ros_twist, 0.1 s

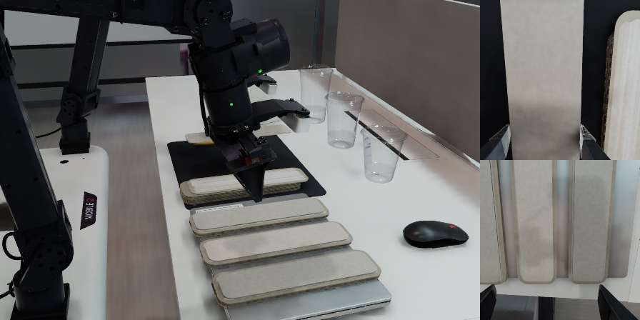R 290 -267 160, 24 2 -97, 6 -100 0, 80. L 357 117 93, 25 1 -97, 7 -100 1, 56. Camera 143 -899 475, 19 90 -40, 98 -21 0

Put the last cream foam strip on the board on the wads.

right_twist: {linear: {x: 0.000, y: 0.000, z: 0.000}, angular: {x: 0.00, y: 0.00, z: 0.00}}
right_gripper: {position: 0.080}
left_twist: {linear: {x: 0.007, y: -0.022, z: 0.011}, angular: {x: 0.02, y: 0.02, z: 0.02}}
left_gripper: {position: 0.052}
